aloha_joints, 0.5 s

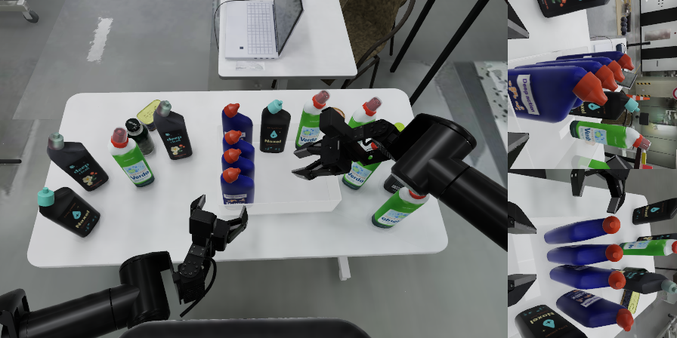R joints -57 -53 71 -90 -39 21 48, 510 -141 200, 13 73 -68, 98 -17 1, 47. L joints -24 43 -77 -112 49 -2 52, 437 41 137, 90 -28 -33, -30 -95 1, 97. Camera 146 -7 851, 47 -3 -88, -2 -100 2
[-0.426, 0.752, -1.336, -1.947, 0.850, -0.029, 0.907, 0.91, -0.995, -0.922, 1.246, -1.575, -0.680, 0.365, 0.846, 0.44]

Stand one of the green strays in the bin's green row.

[-0.404, 0.947, -1.235, -2.101, 0.995, 0.025, 0.901, 0.90, -0.895, -1.041, 1.177, -1.741, -0.850, 0.469, 0.554, 0.44]
